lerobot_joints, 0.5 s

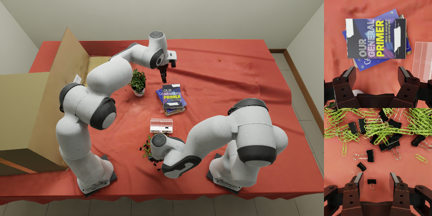R joints 25 2 0 -157 9 158 22, 50 12 84, -6 0 -100, 12 -99 -1, 38. L joints 13 17 10 -98 -11 119 13, 526 -26 301, 1 -14 -99, -100 -4 0, 60. Camera -186 8 1181, 48 -1 -88, -2 -100 1
{"right_j1.pos": 24.7, "right_j2.pos": 1.8, "right_j3.pos": -0.3, "right_j4.pos": -156.9, "right_j5.pos": 9.3, "right_j6.pos": 157.6, "right_j7.pos": 21.6, "right_grip.pos": 44, "left_j1.pos": 12.9, "left_j2.pos": 17.1, "left_j3.pos": 10.2, "left_j4.pos": -97.8, "left_j5.pos": -10.8, "left_j6.pos": 119.1, "left_j7.pos": 12.9, "left_grip.pos": 71}

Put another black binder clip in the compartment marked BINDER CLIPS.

{"right_j1.pos": 29.6, "right_j2.pos": 8.4, "right_j3.pos": 1.3, "right_j4.pos": -156.8, "right_j5.pos": 0.3, "right_j6.pos": 165.1, "right_j7.pos": 34.6, "right_grip.pos": 44, "left_j1.pos": 12.9, "left_j2.pos": 17.1, "left_j3.pos": 10.2, "left_j4.pos": -97.8, "left_j5.pos": -10.8, "left_j6.pos": 119.1, "left_j7.pos": 12.9, "left_grip.pos": 71}
